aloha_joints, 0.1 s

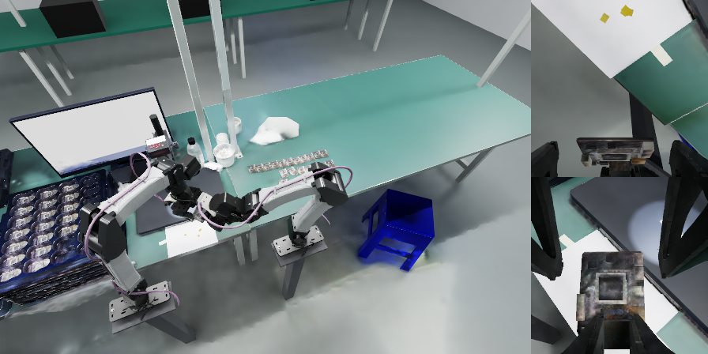R joints 73 70 40 -9 19 14, 159 10 175, 54 60 -59, 75 -66 1, 13. L joints -50 99 91 -79 10 -99, 184 44 185, -12 -14 -98, 75 -66 0, 58. Camera -377 -16 1021, 58 -23 -78, -37 -93 0
[-0.871, 1.733, 1.583, -1.386, 0.177, -1.726, 0.65, 1.268, 1.214, 0.697, -0.154, 0.338, 0.249, 0.15]

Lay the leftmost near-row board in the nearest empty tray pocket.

[-0.872, 1.736, 1.576, -1.380, 0.169, -1.727, 0.64, 1.268, 1.214, 0.697, -0.154, 0.338, 0.249, 0.08]
